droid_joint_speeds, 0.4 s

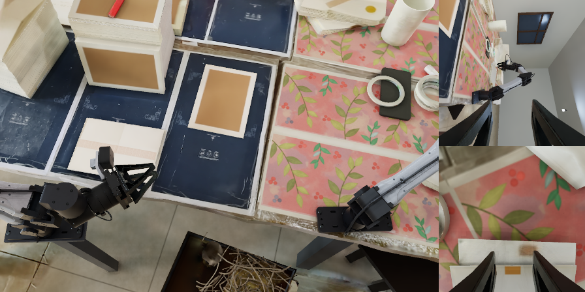R joints -59 131 114 -59 -5 -23, 272 -839 65, 19 -15 -97, -58 -82 2, 41. L joints -99 51 17 33 -39 -90, 59 107 233, 50 -86 -1, 0 -1 100, 44. Camera -256 -29 1026, 43 -2 -90, -3 -100 1

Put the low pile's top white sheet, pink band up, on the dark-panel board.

[0.00, 0.05, -0.06, 0.08, 0.02, 0.01, 0.64, 0.00, 0.00, 0.00, 0.00, 0.00, 0.00, 0.55]
